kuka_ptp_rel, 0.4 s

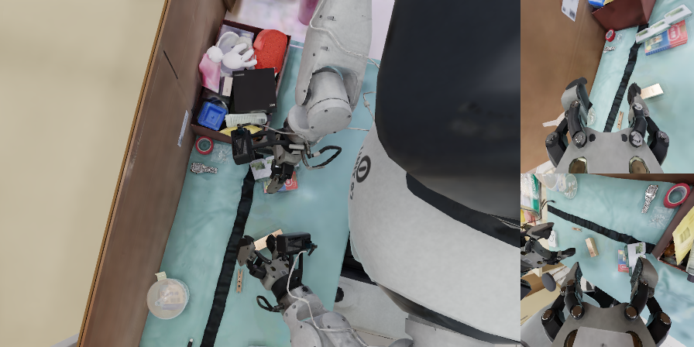R joints -13 -42 -29 -128 26 42 -5, 256 -34 170, 32 49 -81, 33 -86 -39, 92. L joints 121 -54 -66 -114 126 -4 4, 245 117 140, 66 -59 -47, -72 -32 -62, 67. Camera 233 123 1148, 4 -15 -99, -97 -24 0

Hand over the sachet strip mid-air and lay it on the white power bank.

R: PTP_REL {A1 0.95, A2 -0.02, A3 -7.73, A4 -0.74, A5 -11.87, A6 -3.27, A7 -3.48}
R: GRIP(92.3)
L: PTP_REL {A1 -6.77, A2 -0.08, A3 6.82, A4 4.67, A5 14.27, A6 2.93, A7 1.94}
L: GRIP(54.8)
